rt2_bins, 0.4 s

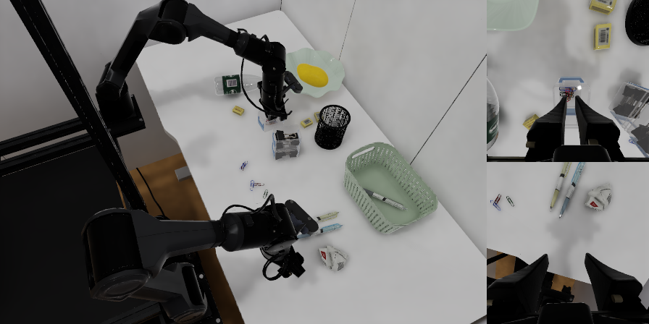R 206 -296 108, 14 10 -99, 31 -95 -5, 64. L 395 105 37, 3 -1 -100, 2 -100 1, 14. Camera 38 -514 883, 21 50 -84, 92 -40 -1

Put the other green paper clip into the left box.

0 128 128 128 128 128 128 92 108 113 159 125 127 140 224
